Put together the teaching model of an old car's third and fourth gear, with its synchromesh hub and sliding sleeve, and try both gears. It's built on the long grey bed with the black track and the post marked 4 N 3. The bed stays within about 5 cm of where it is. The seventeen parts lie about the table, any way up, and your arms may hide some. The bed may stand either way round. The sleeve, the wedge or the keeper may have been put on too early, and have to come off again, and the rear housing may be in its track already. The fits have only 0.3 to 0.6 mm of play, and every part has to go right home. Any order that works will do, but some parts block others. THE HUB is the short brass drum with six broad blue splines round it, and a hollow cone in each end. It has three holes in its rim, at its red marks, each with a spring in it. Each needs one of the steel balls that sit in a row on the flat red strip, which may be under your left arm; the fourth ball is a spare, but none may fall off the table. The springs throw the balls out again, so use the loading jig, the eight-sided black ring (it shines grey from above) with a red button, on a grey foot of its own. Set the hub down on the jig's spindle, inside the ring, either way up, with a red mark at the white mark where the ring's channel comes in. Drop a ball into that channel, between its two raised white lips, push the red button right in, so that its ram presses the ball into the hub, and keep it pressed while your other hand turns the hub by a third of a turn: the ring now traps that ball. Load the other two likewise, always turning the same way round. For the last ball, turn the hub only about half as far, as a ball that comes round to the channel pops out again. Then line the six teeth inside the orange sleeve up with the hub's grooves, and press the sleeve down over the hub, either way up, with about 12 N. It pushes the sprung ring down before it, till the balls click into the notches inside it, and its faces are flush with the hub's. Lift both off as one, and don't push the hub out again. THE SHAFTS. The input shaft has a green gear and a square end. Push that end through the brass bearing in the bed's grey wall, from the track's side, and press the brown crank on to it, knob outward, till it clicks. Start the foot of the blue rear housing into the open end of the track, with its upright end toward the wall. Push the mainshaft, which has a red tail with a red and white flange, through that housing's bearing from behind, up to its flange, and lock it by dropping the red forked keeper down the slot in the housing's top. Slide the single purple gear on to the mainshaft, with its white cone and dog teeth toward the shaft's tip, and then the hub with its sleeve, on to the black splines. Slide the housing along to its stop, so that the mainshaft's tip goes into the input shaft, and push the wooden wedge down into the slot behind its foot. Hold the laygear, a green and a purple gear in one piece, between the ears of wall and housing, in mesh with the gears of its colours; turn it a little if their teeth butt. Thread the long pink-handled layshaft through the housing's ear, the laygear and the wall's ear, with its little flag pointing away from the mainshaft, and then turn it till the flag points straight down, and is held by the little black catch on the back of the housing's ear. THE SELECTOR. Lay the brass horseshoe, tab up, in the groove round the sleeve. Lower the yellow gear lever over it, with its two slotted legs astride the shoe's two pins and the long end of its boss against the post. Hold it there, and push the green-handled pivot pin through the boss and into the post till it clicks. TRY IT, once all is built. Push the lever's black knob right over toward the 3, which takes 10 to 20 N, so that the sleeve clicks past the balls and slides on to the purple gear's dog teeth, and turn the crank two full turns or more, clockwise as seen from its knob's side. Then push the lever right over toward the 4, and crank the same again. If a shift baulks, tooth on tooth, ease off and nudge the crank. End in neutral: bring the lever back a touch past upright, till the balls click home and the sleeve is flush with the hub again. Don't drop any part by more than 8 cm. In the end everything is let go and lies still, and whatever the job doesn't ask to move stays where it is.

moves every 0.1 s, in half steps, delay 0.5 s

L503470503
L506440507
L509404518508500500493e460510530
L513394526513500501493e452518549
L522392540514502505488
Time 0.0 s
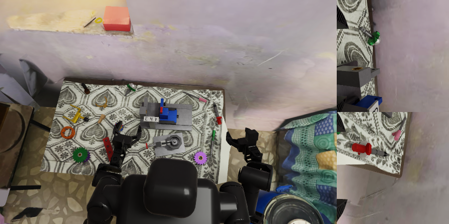C572 R593781322485560578598499519094e584766201 L454778331522526594597501477095e426757189

L527392551514502507491
L534396562507510521488e468562677
L539406567498518535492e465550750
L533410568496524548490
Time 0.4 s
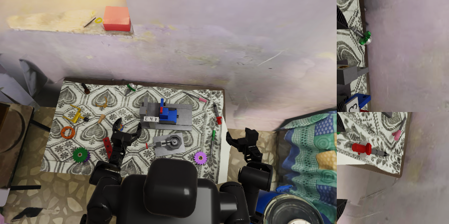C572 R593781322485560578598499519094e584766201 L455766333521525594598500478093e423759194

L534418564492526551493
L536434553486528553491e375332762
L527456549476532562494e359264737
L517456543468540570492e372218723
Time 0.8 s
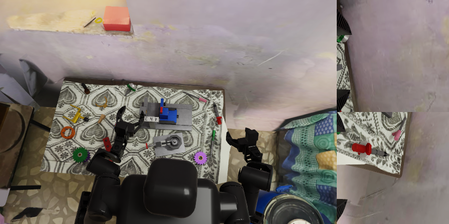C572 R593781322485560578598499519094e584766201 L462749344525528593594514470078e416767224

L502456541462542578495e396182697
L482462537459540576493e429178647
L476472529456540571495e463196602
L478484518452542565492e492234566
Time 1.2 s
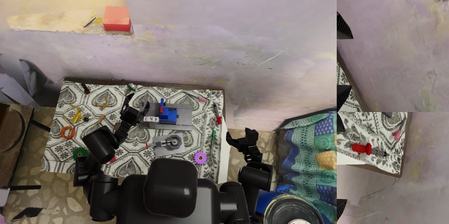C572 R593781322485560578598499519094e584766201 L471742351531537588585530457070e409761260

L480492511453542559494e512268540
L489504497449546552492e522298521
L499514486448552546495e534324512
L507534471442556541493e545358514
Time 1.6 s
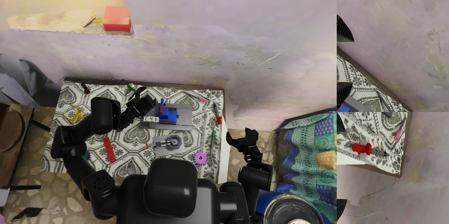C572 R593781322485560578598499519094e584766201 L481739354538560570557544431062e398729286

L507552463439558538495e556392519
L508584457446544530500e554450528
L508610459456526521500e549502533
L511606477478506510500
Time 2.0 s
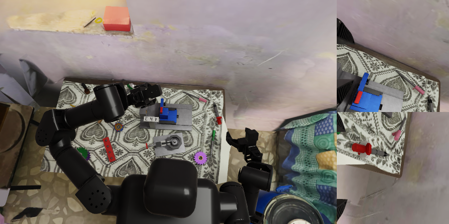C572 R593781322485560578598499519094e584766201 L484740354535584541525534409053e400697295

L514590488492500500500
L508552492
L500522494
hold
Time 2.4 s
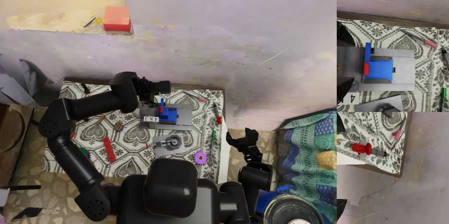C572 R593781322485560578598499519094e584766201 L488754346526596502495504400048e407687299

hold
hold
L508524500500500500495
L513542501500500500495
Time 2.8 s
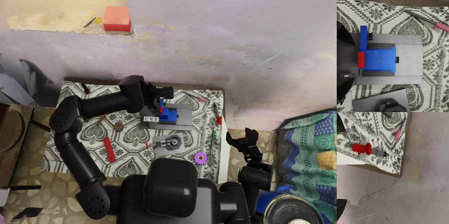C572 R593781322485560578598499519094e584766201 L490766345526597499495500400048e410693302

L514546497
L510540498
L508532498
L506526499
L506520499
L504518499
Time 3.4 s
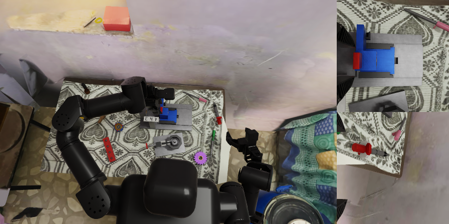C572 R593781322485560578598499519094e584766201 L492771345526596499495501400044e411695303

L504512499
L502512500
L504514499
L504518499
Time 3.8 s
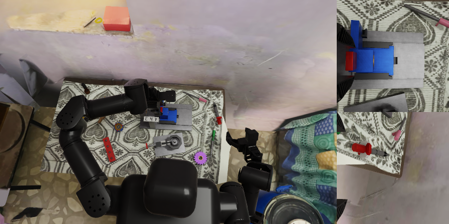C572 R593781322485560578598499519094e584766201 L493776345526596499495500400044e412698304

L504512499
L502506500498500500460
L500502500500500500460
L500502500500500502466
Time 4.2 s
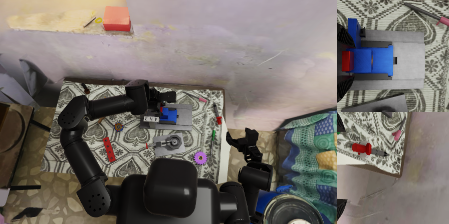C572 R593781322485560578598499519094e584766201 L494779345526596499495500400044e413699304

L501502498500500500469
L500502498500500500469
L500502498500500500469
hold
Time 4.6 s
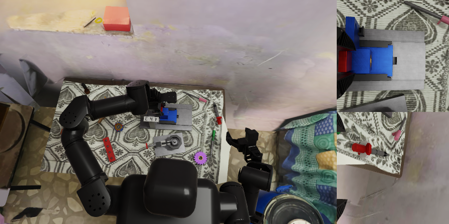C572 R593781322485560578598499519094e584766201 L494780345526596499495500400033e413700304

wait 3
L500486500
L500472500
L500462502
L500458502
L500472502
L502486501
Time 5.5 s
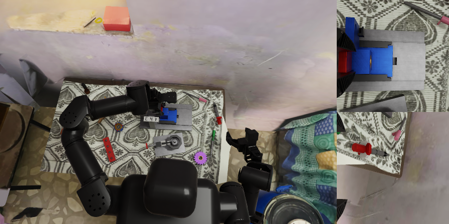C572 R593781322485560578598499519094e584766201 L494780345526597499495500400032e413699304

L502494501
L500494502
L500494502
L500494502
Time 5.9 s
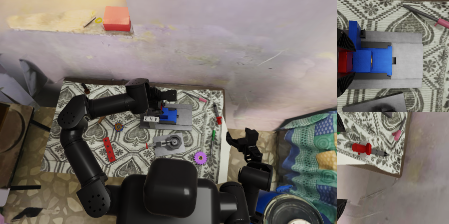C572 R593781322485560578598499519094e584766201 L494774345526597499495500400032e413697304

L502496501
hold
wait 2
R485516506498502500482
R468532512496502501482
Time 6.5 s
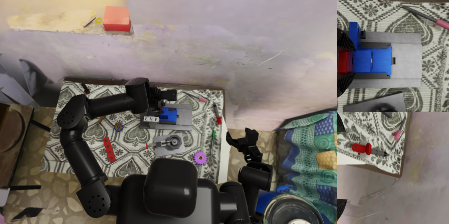C572 R593781322485560578598499519094e584766201 L494773345526597499495500400032e413697304

R454538515496502501460
R460536514496502501468
R464530511496502501479
R474524511496502501493
R477518508496502501493e508500506
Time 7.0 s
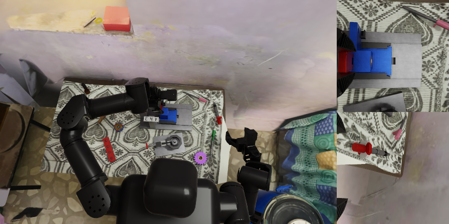C572 R591783323486561578598499518083e583766202 L494773345526597499495500400032e413696304

R483516506498502500494e511498501
R489512505
R488512503
R490512502
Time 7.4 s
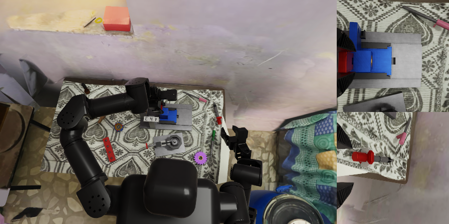C572 R584789325488563577599499516052e581768203 L494773345526597499495500400032e413696304

R490512502
R490512502498502500500
R492510502e513498503
R494504501e515496502
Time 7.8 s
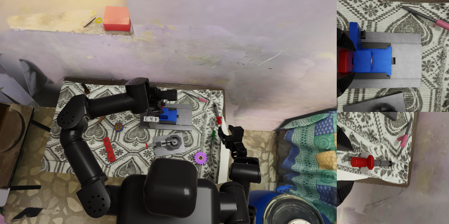C572 R582792326488564576599500516047e581768204 L494773345526597499495500400032e413696304

hold
hold
hold
R500518516
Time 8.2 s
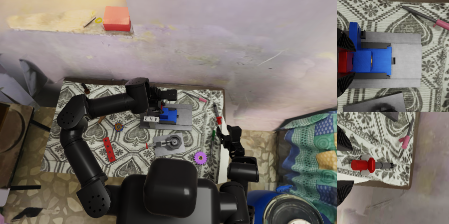C572 R579794327488564576599501515047e581768204 L494773345526597499495500400032e413696304

R499530531
R494532534
R495516520
R496512516
R499512519e515498513
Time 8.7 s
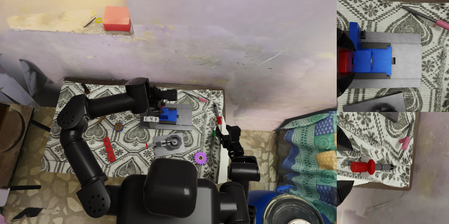C572 R580795328489564576599500514047e582768205 L494773345526597499495500400032e413696304

R497514519e517498512
R498512515
R495510512
R498506509
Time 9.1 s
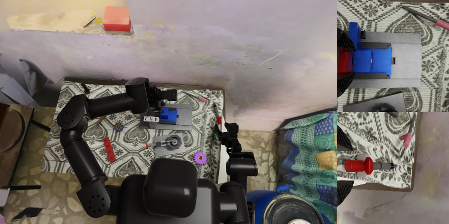C572 R579799333489564576599500515047e582769208 L494773345526597499495500400032e413696304

R498504509
R499506511
R497506511e514496507
R498506509e516496506
